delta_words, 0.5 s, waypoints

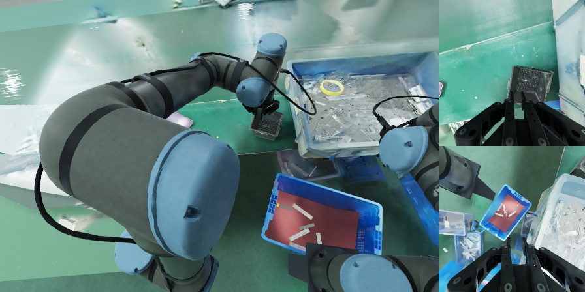R 455 598 242, 0 100 0, -28 0 96, 28. L 106 671 467, 0 100 0, 98 0 -17, 18. Camera 775, -6 89 45, 100 7 0

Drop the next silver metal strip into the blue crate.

R left 50 up 11 away 202 ccw 8 close 1 L left 209 down 11 near 32 cw 23 close 1
